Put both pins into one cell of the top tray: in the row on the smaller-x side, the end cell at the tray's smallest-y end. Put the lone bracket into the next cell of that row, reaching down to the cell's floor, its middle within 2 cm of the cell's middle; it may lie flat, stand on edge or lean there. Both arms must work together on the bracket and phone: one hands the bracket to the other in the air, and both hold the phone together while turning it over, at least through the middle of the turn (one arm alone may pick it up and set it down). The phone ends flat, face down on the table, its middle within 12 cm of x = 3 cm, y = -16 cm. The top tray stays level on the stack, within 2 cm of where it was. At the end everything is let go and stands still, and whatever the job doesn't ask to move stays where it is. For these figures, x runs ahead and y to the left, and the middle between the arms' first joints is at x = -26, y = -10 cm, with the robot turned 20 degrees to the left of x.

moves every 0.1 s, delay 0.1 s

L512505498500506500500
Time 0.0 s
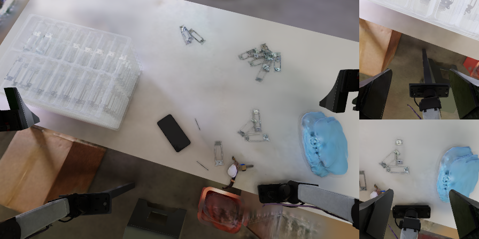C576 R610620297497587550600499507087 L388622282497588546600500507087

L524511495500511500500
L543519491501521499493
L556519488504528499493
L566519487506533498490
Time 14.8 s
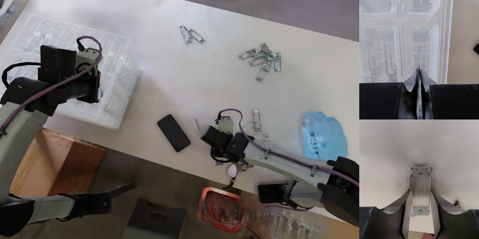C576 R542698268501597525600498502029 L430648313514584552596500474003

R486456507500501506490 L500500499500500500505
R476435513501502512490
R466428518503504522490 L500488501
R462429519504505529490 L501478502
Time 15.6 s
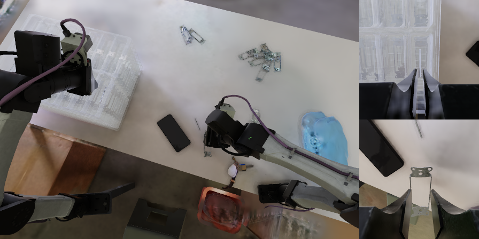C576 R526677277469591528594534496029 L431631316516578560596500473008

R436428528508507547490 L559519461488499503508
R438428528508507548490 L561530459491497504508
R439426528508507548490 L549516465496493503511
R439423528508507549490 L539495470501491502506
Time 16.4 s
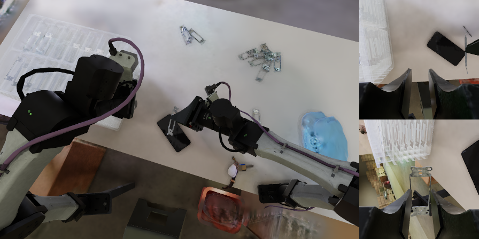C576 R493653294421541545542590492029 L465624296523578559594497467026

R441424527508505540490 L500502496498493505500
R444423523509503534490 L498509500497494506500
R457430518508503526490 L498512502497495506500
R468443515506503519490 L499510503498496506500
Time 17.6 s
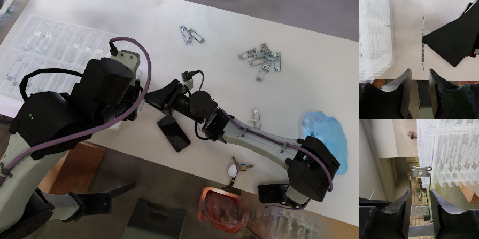C576 R470637306414506550506600497029 L465622295515578560596501474027

R500491501
R501497501
R500498500
hold
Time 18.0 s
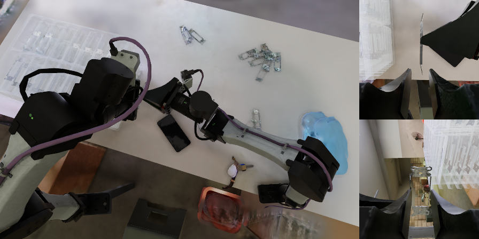C576 R470634306414503551502600498029 L465622295515578560596501474027

R500498499
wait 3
L502508504
L503518509500502499500
L504526511
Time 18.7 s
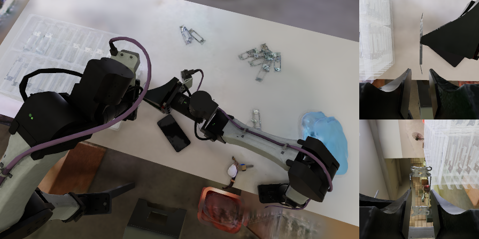C576 R470634306414503551502600498029 L465623295515579560596502474027

L504528510
L504517509503502496500
L504508507504502495500
L504498505505503495500
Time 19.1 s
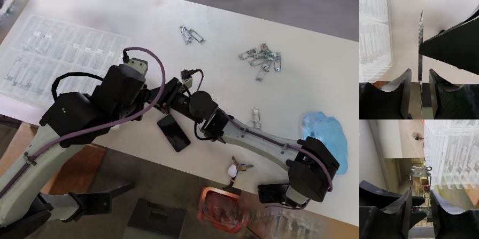C576 R470634306414503551502600498029 L466635297512581557596504474027

L503495503504503495500
L501494501503502496500
L500495500502502497500
L499496499501502497500
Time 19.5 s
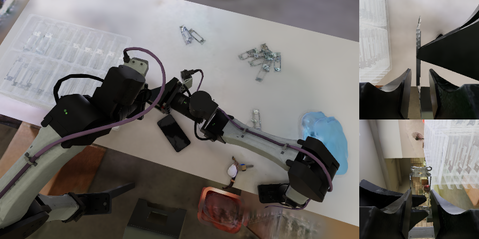C576 R470634306414503551502600498029 L467635299514579559596503473027

L499496499501502497500
L499497499501502498473
L500498499501501498473
L501500500500501499487
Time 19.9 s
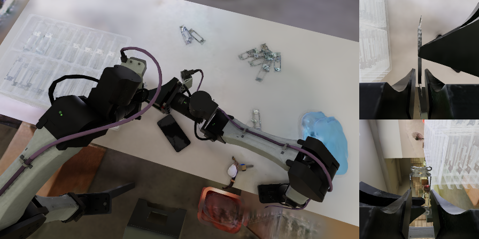C576 R470634306414503551502600498029 L466634298516578560596501472009

hold
hold
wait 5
R501500500500500500522
R501500500500500500522
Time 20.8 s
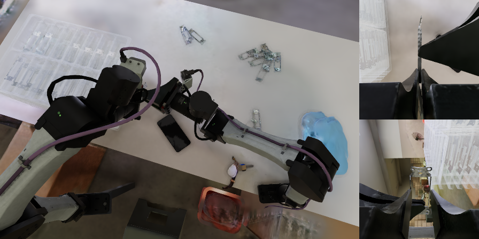C576 R470634306414503551502600498029 L466634298517578560596501472004

R501500500500500500520
hold
hold
hold
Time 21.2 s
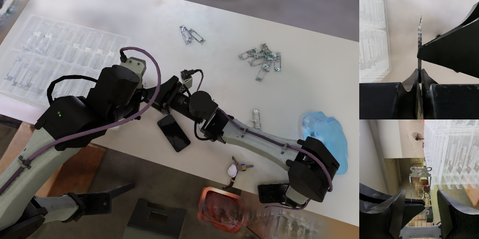C576 R470634306414503551502600498050 L467634298517578560596501472004

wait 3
R512500494
R524500487
R541510482500497492500 L488499503
R550516482502494485500 L475497506
R545528488503489474495 L451496510
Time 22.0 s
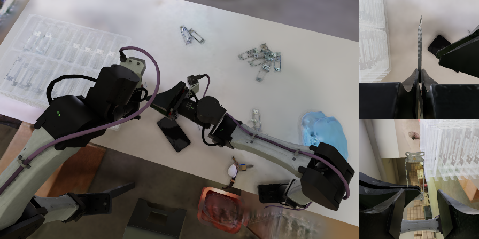C576 R477635300414507550506600497050 L465634299517579559596500472004

R541545498503487465495 L434494510
R535563501501485457494 L423491509502502500498
R532571498499483453500 L422489509503503499498
R533568496499482453500 L428492508502505500498
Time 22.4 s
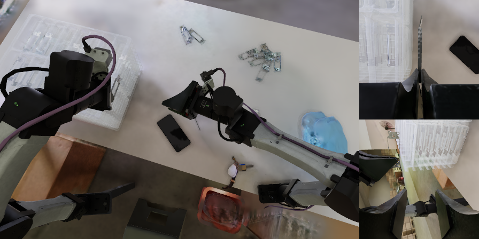C576 R489641300415530543534594502044 L442633305513579560598500479004

R535571496499482453500 L434495508501507500498
R539581497497482450494 L451506505500508500498
R543589496496483448494 L465514502500509500498
R547588496495483447494 L487521498500509500498
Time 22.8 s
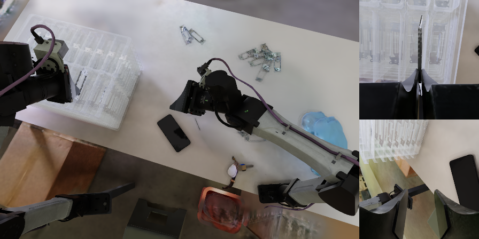C576 R496651301426559532565575513039 L417632309511579561598500481004

R551582497496484448500 L500522498501508499498
R551576499497485449495 L506517499503506499498
R553573497498485449500 L505513500504504499498
R550566496497487454500 L504508501504503499498
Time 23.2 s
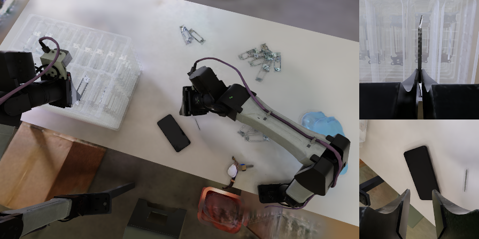C576 R505668302453585524587542524033 L415641308514581557597500476004

R547558494497488458500 L503505501504502499498
R540547492497490465500 L503505501504502499498
R534539491497491471500 L503506500503502499498
R527530492496494478500 L503507499503502499498
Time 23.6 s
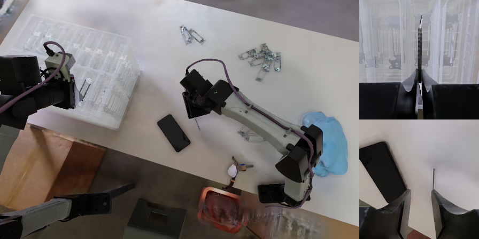C576 R513679303478595522594514532032 L415644308515580558597500475004

R522524493496496483500 L503506499502502499498
R517521494496497487500 L503503498502502499498
R515521493496497488500 L503499498502501499498
R514521493495498489500 L502498498
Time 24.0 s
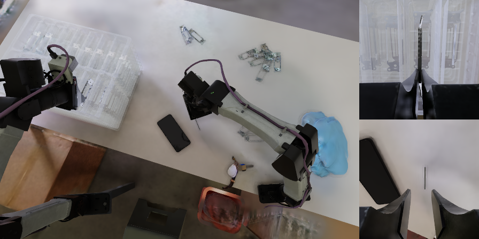C576 R516681303485596522594507535032 L415647309515580559597500475004

R514521493495498489500 L502499497
R512519493495498491500 L502499496
R509512494497499493500 L503499496
R505504496499499497500 L502498497
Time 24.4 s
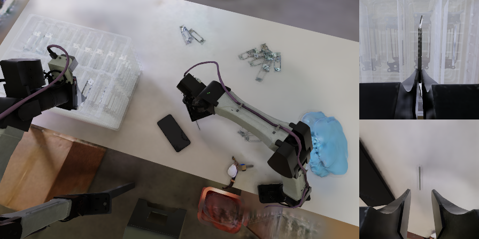C576 R518686302492598519593501536032 L415647309515579559597500475004

R502499498 L502498499
hold
L501501499
L501501499
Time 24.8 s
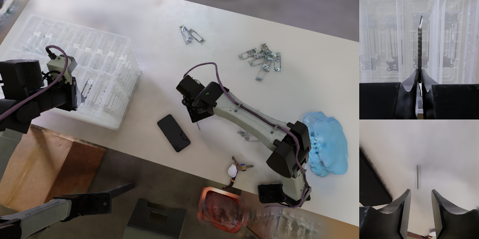C576 R519686301494598518593499537032 L415646308516578560597500474004

hold
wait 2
R498510501 L500500500501500500514
R494520502 L500500500501500500509
R491526504500501501500 L500500500500500500506
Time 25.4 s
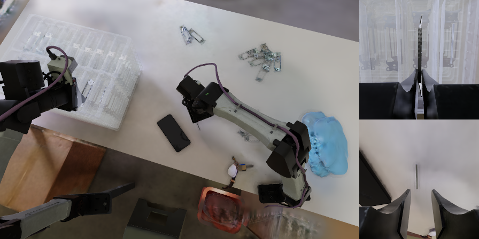C576 R520688301495598517593499537032 L416646308516578560597500474009

R488530506
R489530505 L500488502
R492527504 L500476503
R493523503 L505458502
